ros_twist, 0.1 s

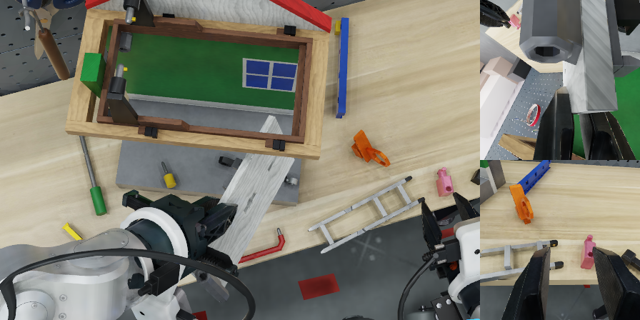R 202 -204 50, 93 -2 -37, 1 -100 7, 34. L 232 45 194, 31 -64 -71, 61 70 -37, 7. Camera 116 59 791, 26 -6 -96, -24 -97 0

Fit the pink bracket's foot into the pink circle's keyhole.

right_twist: {linear: {x: -0.005, y: -0.020, z: -0.015}, angular: {x: 0.04, y: 0.12, z: -0.12}}
right_gripper: {position: 0.033}
left_twist: {linear: {x: 0.000, y: 0.000, z: 0.000}, angular: {x: 0.00, y: 0.00, z: 0.00}}
left_gripper: {position: 0.000}
